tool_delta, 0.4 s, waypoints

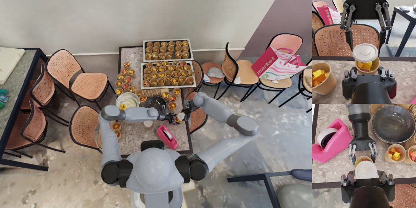R 208 1258 544, -31 95 -1, -2 0 100, 74. L 189 1318 537, 78 62 8, 11 -1 -99, 64. Camera 1356, -1 88 47, 100 1 0

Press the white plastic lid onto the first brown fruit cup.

R508498505500500500490 L500500500500500500493
